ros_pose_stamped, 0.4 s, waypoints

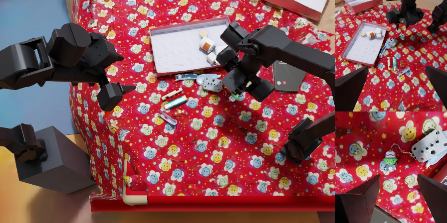R 198 -237 89, 4 4 -100, 75 65 6, 54. L 131 87 285, 27 -70 -66, -93 -38 2, 86. Camera -217 -28 934, 35 2 -94, 0 -100 -2
right_pose: {position: {x: 0.1976, y: -0.2371, z: 0.0891}, orientation: {x: 0.415, y: 0.909, z: 0.028, w: 0.009}}
right_gripper: {position: 0.0541}
left_pose: {position: {x: 0.1309, y: 0.0871, z: 0.2849}, orientation: {x: 0.757, y: -0.505, z: 0.340, w: 0.238}}
left_gripper: {position: 0.0859}

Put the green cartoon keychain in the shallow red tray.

right_pose: {position: {x: 0.1883, y: -0.2409, z: 0.0833}, orientation: {x: 0.392, y: 0.919, z: 0.028, w: 0.009}}
right_gripper: {position: 0.0554}
left_pose: {position: {x: 0.1309, y: 0.0871, z: 0.2850}, orientation: {x: 0.757, y: -0.504, z: 0.340, w: 0.238}}
left_gripper: {position: 0.0860}
